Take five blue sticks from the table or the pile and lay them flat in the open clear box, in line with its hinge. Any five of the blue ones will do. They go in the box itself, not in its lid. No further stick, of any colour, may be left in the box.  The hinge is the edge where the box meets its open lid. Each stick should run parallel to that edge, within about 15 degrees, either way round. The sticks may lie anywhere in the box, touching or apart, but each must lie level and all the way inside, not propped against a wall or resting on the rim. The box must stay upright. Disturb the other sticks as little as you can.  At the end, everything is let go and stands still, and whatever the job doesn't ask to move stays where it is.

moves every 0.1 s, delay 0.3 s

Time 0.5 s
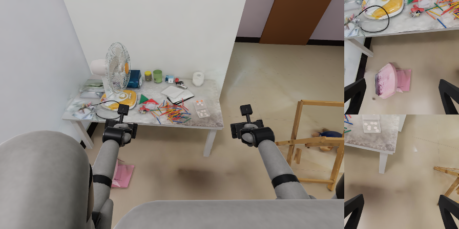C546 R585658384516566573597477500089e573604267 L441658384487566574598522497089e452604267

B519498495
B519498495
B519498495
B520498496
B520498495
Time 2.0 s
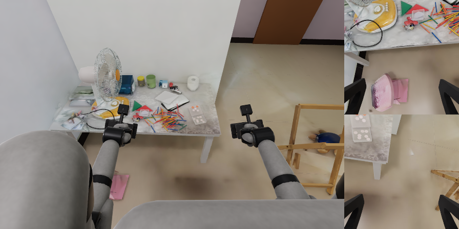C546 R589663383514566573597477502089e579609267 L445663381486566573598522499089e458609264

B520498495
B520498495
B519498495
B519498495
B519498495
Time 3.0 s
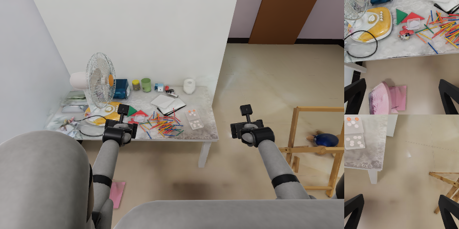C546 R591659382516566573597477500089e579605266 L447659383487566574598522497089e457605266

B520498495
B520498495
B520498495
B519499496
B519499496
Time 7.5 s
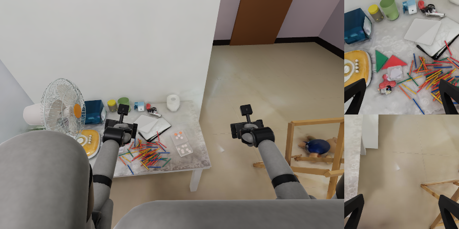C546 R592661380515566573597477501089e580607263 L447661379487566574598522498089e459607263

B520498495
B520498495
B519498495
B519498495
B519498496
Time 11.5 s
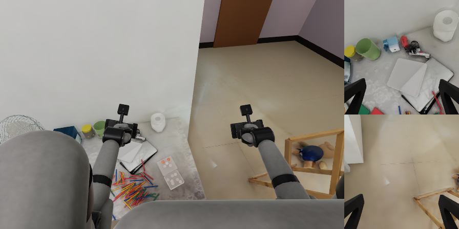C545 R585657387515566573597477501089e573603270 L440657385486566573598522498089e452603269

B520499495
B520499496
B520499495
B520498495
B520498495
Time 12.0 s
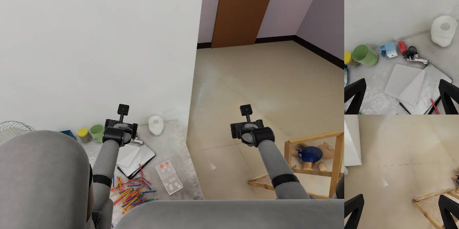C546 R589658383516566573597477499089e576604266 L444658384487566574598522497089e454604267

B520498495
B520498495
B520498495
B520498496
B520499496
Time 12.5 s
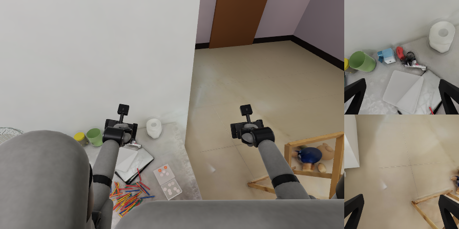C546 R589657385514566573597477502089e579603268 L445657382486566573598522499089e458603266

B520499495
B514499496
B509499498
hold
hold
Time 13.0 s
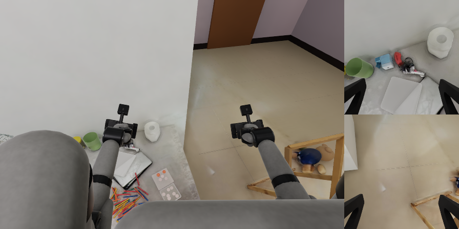C545 R591655382515566573597477500089e579601265 L446655382487566574598522498089e458601264

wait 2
L497505497498499499495
L495510493495498499495
L491520487491497497492
L487526482488496496492
L484528481487495495492
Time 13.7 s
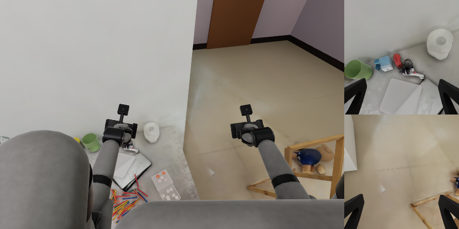C546 R588657384515566573597477500089e576603268 L443658383486568572598522498085e455603268

L486528482488495495492
L485527482488495495492
L488527482487495495492
L487527482487495495492
L488525483487495495492
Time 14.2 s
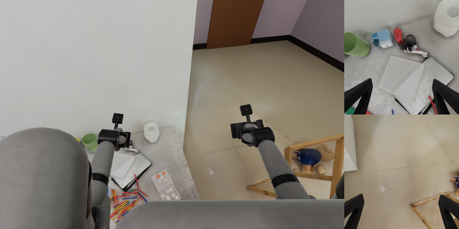C546 R588657384515566573597477500089e576603268 L436671375486581557599517501071e454601270

L488525483487494495492
L488525483487495495492
L488524485488495495492
L487523486488495495492
L490519488490496495492
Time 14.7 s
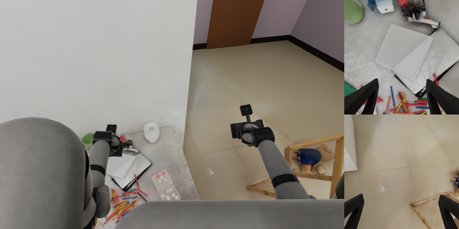C546 R588657384515566573597477500089e576603268 L429685365488593536599510507056e454596279

L498511502495498497492
R502508498 L496518493494498497492e508521508
R502505497 L496519490493498498492e507520507
R500497500 L498524485492497497492
R499497501 L502518495494498497492
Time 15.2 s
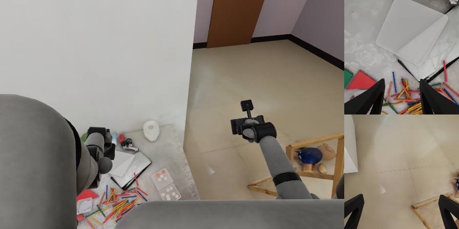C546 R584657385516566574597477500089e572609267 L419694360492598520599506512041e450590294

L494521489493497497492
L492517493494498498492
R499495501 L487521486493498498493
R499496501 L491517491493498498500
R500498499 L490519488493498499500e498528502
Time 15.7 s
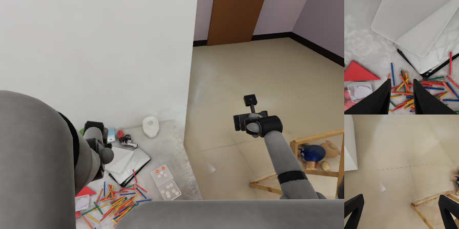C546 R588645384514567573597478502089e581605267 L422687351496600508598502519025e457583294

R500498499 L493515494494498499500
R499497499 L496512497496498499500
R498496500 L495513497496498498500
R500496499 L493515492494498498500
R500494500 L490517489493498499500
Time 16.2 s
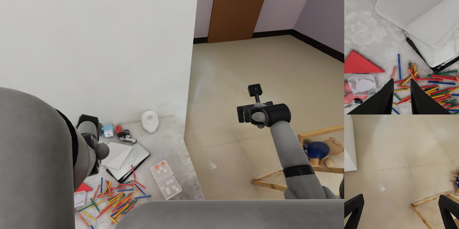C545 R588631385515566573597477500089e581602269 L417680348499600497598502520020e453579297

R499498499 L491516492494498499500
R498501499 L493513495495498499500
L494508498
R499496500 L495508496
R500495498 L496508494497499500500
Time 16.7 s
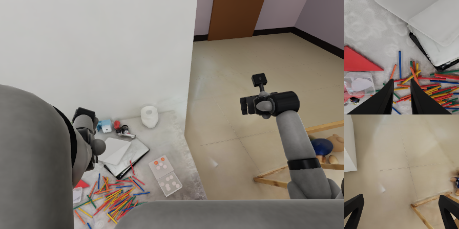C546 R586620383516566573597477500089e580600269 L414674344503599490597500522020e450576297

R500493499 L495507493496499499500
R500495501 L494509493496499499500
R499502499 L494507494497499500500
L496505496
R500498499 L497503497
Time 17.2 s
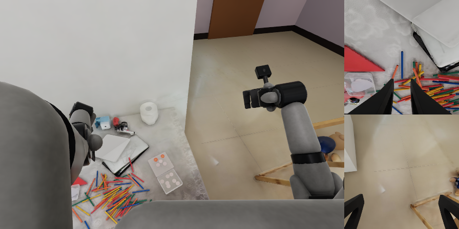C545 R589609385515566574597477501089e585596273 L416668344505599486597499524020e452571299

R500496500 L498501499
R500497500 L499501498
R500498500
hold
hold
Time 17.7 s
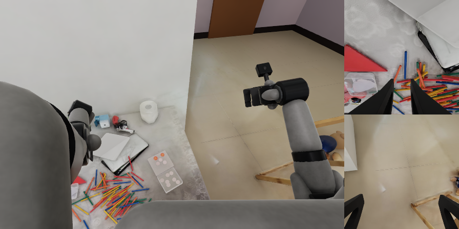C545 R588608386515566573597477501089e584597275 L413667344504599485597500525020e450572300

hold
L499503500501500500500e500505498
L496508500502499501500e498513492
L493515497504498502500e496523484
L493521494505498503500e494533474
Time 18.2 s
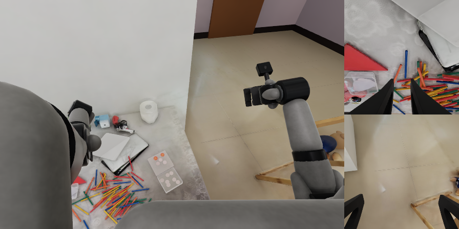C545 R588608386515566573597477501089e584597275 L413667344504599485597500525020e450574298

L495523490506499503500e492538466
L499523485506500503500e492539460
L505521483505502502500e494535460
L509519481503503501500e497528464
L510513484502503500500e498521471
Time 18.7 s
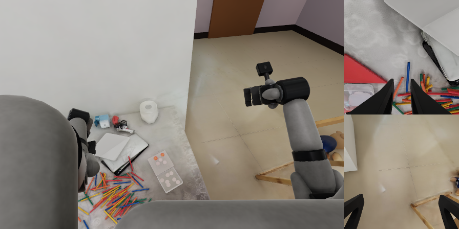C545 R588608386515566573597477501089e584597275 L412673345501600495596500526020e449584290

L508508489e498513481
L502504494e498506491
L499502498
L498500501
L498500501
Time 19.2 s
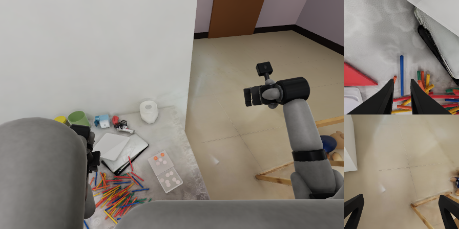C545 R588608386515566573597477501089e584597275 L417680338501600500597499523020e447595276

hold
L498500501
hold
hold
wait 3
L500508502
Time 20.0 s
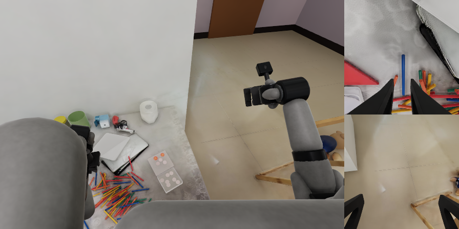C545 R588608386515566573597477501089e584597275 L416679338501600500597499523020e447595276

L500514504501499500500
L500518504
L504519503
L500512501
L501507502
L501504502500500500495
L501503501500500500495
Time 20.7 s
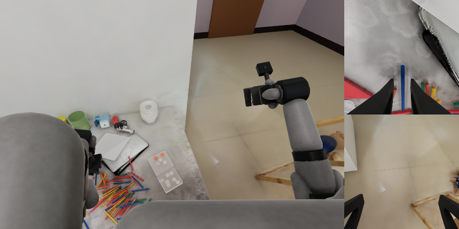C545 R588608386515566573597477501089e584597275 L416686339501600500597499523020e449593281

L501502501500500500492
L501502501501500500494
L501502500501500500495
L501502501501500500495
L501503499500500500495
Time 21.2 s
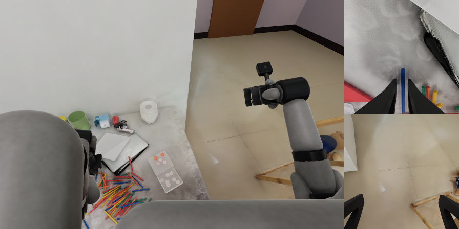C545 R588608386515566573597477501089e584597275 L416686339501600500597499523012e449592282

L501502500
L501502499
hold
L500502499
L500494499500500500506
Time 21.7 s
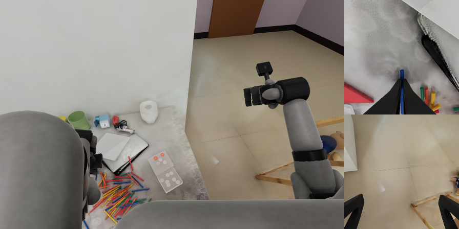C545 R588608386515566573597477501089e584597275 L416686340500600501597499523003e449593281

L500486499
L502475499
L502469499499501500500
L514473499500506499500
L523479499501510499500
L531490495500513499500
L534498495500514498500
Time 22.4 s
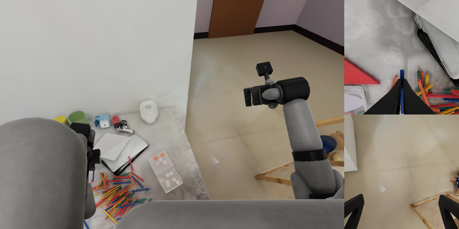C545 R588608386515566573597477501089e584597275 L418674341499600502598501521003e447596274

L536501496500515498500
L535501496501515499500
L536500497501515499500
L536501497501515498500
L535501498501516498500
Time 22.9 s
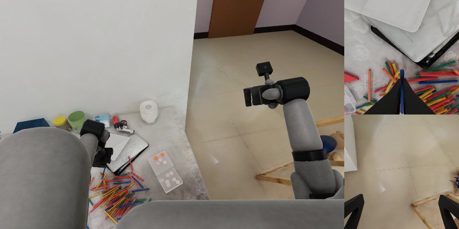C545 R588608386515566573597477501089e584597275 L434671340500600504600500497003e445598267

L535501499501516499500
L535501498501516499500
L535499500502516499500e490492504
L533498502502516499500e490490507
L530497503503516500500
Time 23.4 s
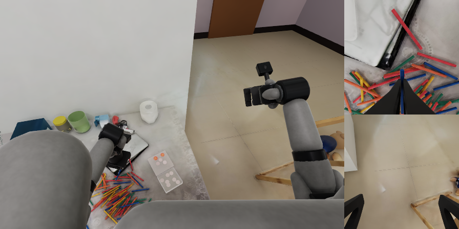C545 R588608386515566573597477501089e584597275 L450672339503600505596498473003e443598265

L531497502503516500500
L533498500502516500500
L533499501502516500500
L533498503502515499500
L532499501501515499500
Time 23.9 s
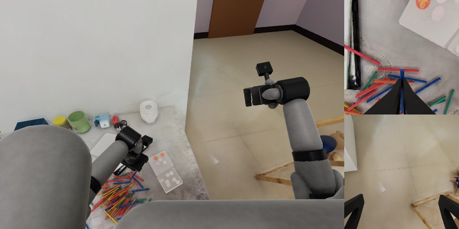C545 R588608386515566573597477501089e584597275 L470672338507600507584498446003e441594268

L532500501501515500500
L535500501502515499500
L533499502502514499500
L521500501501509500500e503492515
L516502502501507500500e504493513
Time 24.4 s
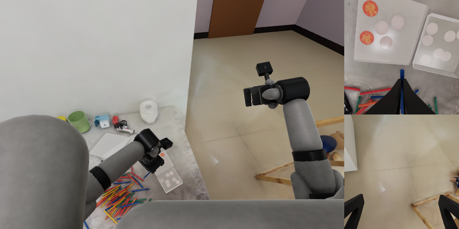C545 R588608386515566573597477501089e584597275 L485671338509599508569499427003e442591273

L514503502501507500500
L517504500500507500500
L514504500501505500500
L510503500500504500500
L506505499500503500500
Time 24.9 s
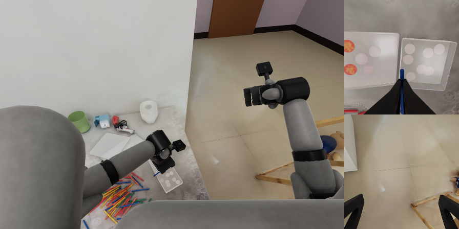C545 R588608386515566573597477501089e584597275 L495672339511599508557500418003e444588278

L504507499
L503508499
L503509498500502500500
L503510498
L502508497
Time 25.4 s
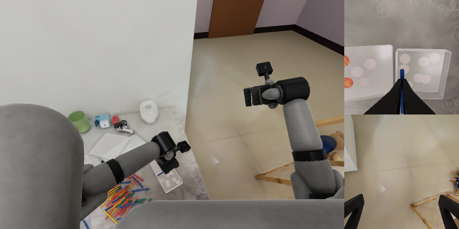C545 R588608386515566573597477501089e584597275 L499673340512599509553501415003e447588280

L502504497
L502502497
L502502497
L501502497
L501502497
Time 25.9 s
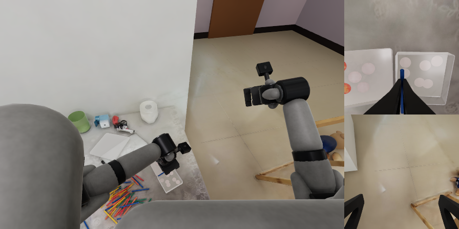C545 R588608386515566573597477501089e584597275 L499675340512599509552502415003e448589280

L501502498
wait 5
L502503500
L505504501
L506504502
L507503502500501500500
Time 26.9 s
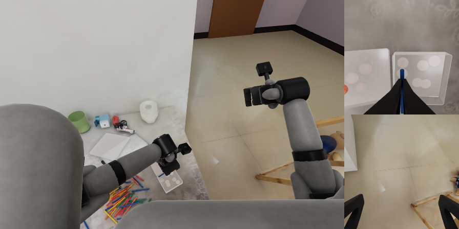C545 R588608386515566573597477501089e584597275 L500676339512599508552501414003e448589280

L504505502
L503507501
L500508502
L499510501
L496510500500499501500
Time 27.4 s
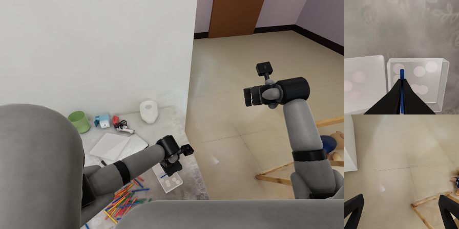C545 R588608386515566573597477501089e584597275 L502678339512599508551500414003e450590281

L495509498
L496509499498500503500
L498509501497500505500
L500507503497500506500
L503504503497500506500
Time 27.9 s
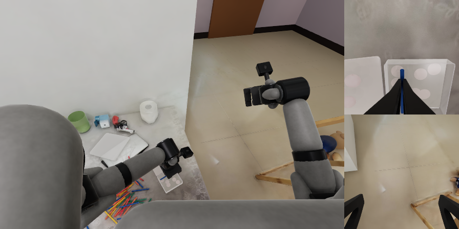C545 R588608386515566573597477501089e584597275 L501682338510599506551500414003e452591281

L501504501497500505500
L499503501498499504500
L498502501499499503514
L498502500500500502509
L497501499500500501505
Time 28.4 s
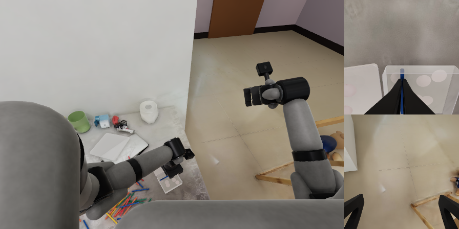C545 R588608386515566573597477501089e584597275 L501685339502600501551500414002e458590285

L498501500
L497501500
hold
L498492500
L500484501
L497475501
L493470499500502500500
